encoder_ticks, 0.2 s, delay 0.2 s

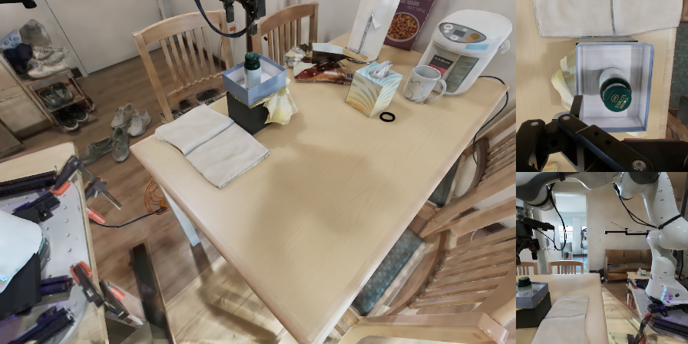R joints 17 27 0 -88 1 115 7, 657 200 308, -1 1 -100, -19 98 1, 88. Camera 347 -418 586, 31 53 -78, 87 -50 1
2237,2350,2048,1044,2054,3356,2124,88

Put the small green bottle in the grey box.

2238,2356,2048,1054,2051,3352,2124,88
